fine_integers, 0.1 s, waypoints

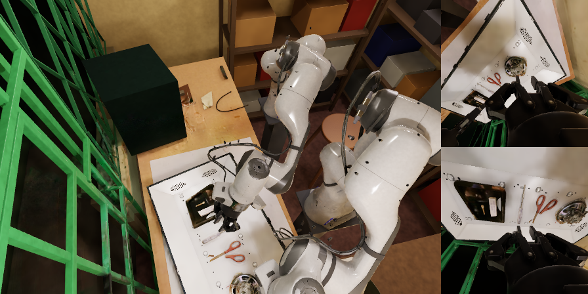R 464 325 167, 37 13 -92, -33 94 1, 31. L 391 585 211, 15 -9 -99, 50 87 0, 38. Camera 522 613 1147, -11 -54 -84, -98 21 0
46441,32526,16702,-4552,27019,1012,3115,39143,58483,21119,7706,28743,-675,3806

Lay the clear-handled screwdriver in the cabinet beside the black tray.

46200,32251,16663,-4442,26906,916,3123,39099,58378,21174,7701,28740,-660,3785
